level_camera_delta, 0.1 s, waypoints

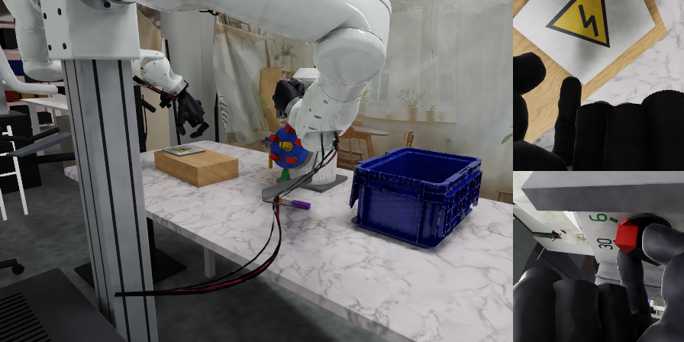R 119 103 1053, 44 26 86, 60 63 -50, 11, tips -8 -148 192, 0 -158 184, -30 -138 94, -13 -136 83, 2 -128 80. L -240 235 1234, -28 93 -25, 69 38 62, 23, tips -32 151 185, -21 171 180, -29 139 86, -18 136 76, 1 130 70. Camera 371, 0 29 96, 100 0 0

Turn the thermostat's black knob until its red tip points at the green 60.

R501502499499500500489t500500500 L500500499500499500499
